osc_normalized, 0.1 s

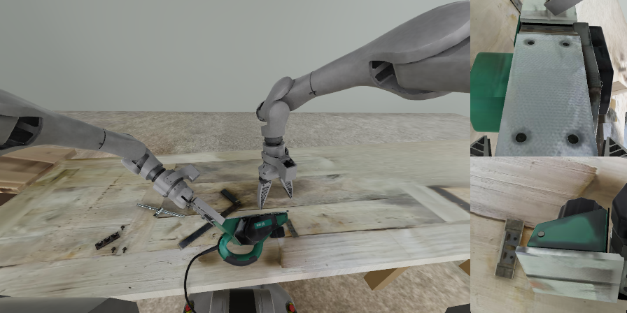R 317 -127 134, -12 -13 -98, -36 93 -8, 119. L 226 87 136, -35 -79 -50, -49 -30 82, 85. Base. Camera -118 27 611, 84 0 -54, 1 -100 1

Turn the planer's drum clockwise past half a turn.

[0.000, 0.000, 0.000, 0.000, 0.000, 0.000, -0.96, 0.000, 0.000, 0.000, 0.000, 0.000, 0.000, 0.00, 0.000, 0.000, 0.000]
